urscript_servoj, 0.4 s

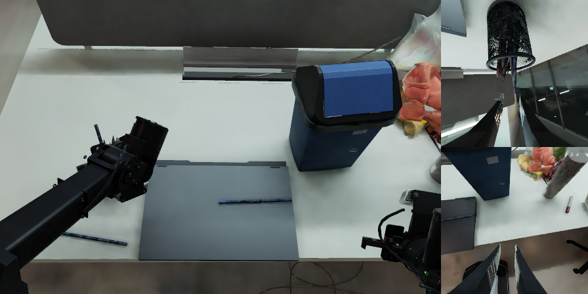R joints -9 54 51 -43 0 0, 280 -338 199, 66 -10 -74, -14 -99 1, 24. L joints -26 106 83 -33 -47 142, 463 241 166, 64 51 -58, -55 83 12, 28. Camera -4 -2 856, 57 0 -82, 5 -100 3
servoj([-0.1631, 0.9459, 0.8938, -0.7551, 0.0037, 0.0020]) # right
rq_move(186) # right
servoj([-0.4477, 1.8536, 1.4530, -0.5696, -0.8288, 2.4817]) # left
rq_move(174) # left

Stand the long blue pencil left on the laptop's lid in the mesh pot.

rq_move(184) # right
servoj([-0.5504, 1.8786, 1.6719, -0.8776, -0.4497, 1.8953]) # left
rq_move(173) # left
